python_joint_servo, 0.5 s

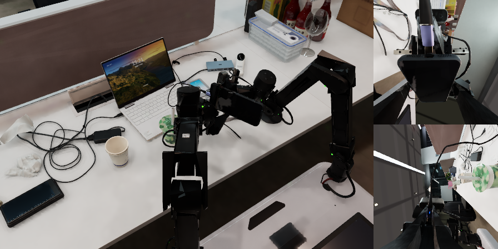R joints 21 108 46 80 -46 114, 377 -29 228, 37 91 19, -12 25 -96, 10. L joints -35 90 61 7 46 -77, 295 -43 234, 12 -96 -26, 12 -25 96, 80. Camera -248 477 929, 57 -38 -73, -55 -83 0
right.servo_j([0.372, 1.878, 0.801, 1.400, -0.798, 1.996])
right.gripper.move(0.010)
left.servo_j([-0.615, 1.573, 1.070, 0.121, 0.801, -1.341])
left.gripper.move(0.080)

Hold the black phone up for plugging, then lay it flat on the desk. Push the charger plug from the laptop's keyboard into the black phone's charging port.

right.servo_j([0.371, 1.849, 0.748, 1.424, -0.797, 1.997])
right.gripper.move(0.000)
left.servo_j([-0.615, 1.573, 1.069, 0.123, 0.802, -1.341])
left.gripper.move(0.040)
